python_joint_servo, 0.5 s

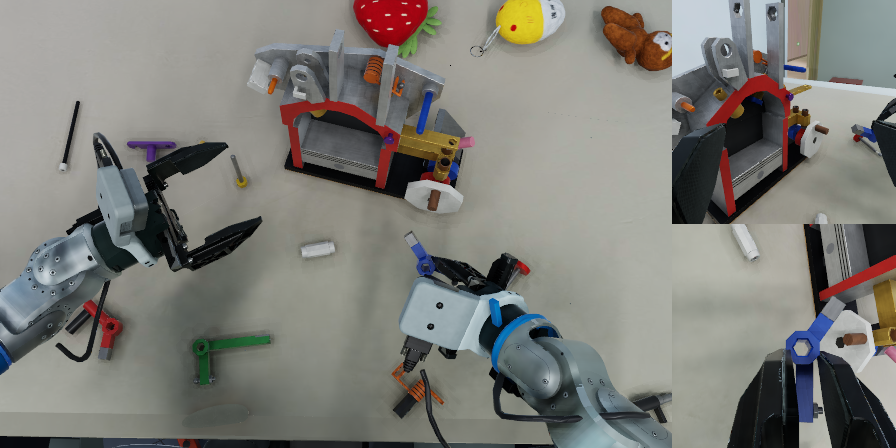R joints -3 -81 6 -53 29 39 18, 245 -144 103, 66 41 -63, 75 -31 59, 17. L joints -33 79 -49 -12 -71 -28 -22, 306 55 180, 45 -89 10, -89 -45 1, 81. Camera 80 -42 663, 36 0 -93, 0 -100 0
right.servo_j([-0.055, -1.411, 0.098, -0.933, 0.497, 0.682, 0.319])
right.gripper.move(0.017)
left.servo_j([-0.569, 1.378, -0.859, -0.213, -1.235, -0.496, -0.385])
left.gripper.move(0.081)

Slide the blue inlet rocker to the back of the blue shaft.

right.servo_j([-0.192, -1.378, 0.388, -0.976, 0.103, 0.653, 0.041])
right.gripper.move(0.000)
left.gripper.move(0.082)
